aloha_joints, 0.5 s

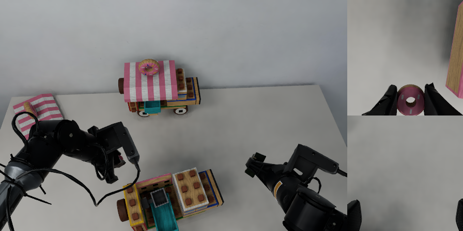R joints 50 57 -43 -40 63 96, 232 -223 212, 64 -12 -76, -46 -86 -24, 78. L joints -16 83 -65 -19 60 57, 286 144 178, 18 -32 -93, -92 -39 -4, 22. Camera 14 15 800, 54 -3 -84, -5 -100 0
[-0.285, 1.453, -1.136, -0.330, 1.055, 0.993, 0.23, 0.865, 0.993, -0.753, -0.705, 1.106, 1.676, 0.79]

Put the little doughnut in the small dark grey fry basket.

[-0.544, 1.407, -1.187, -0.219, 1.092, 0.636, 0.00, 0.865, 0.993, -0.753, -0.705, 1.106, 1.676, 0.80]
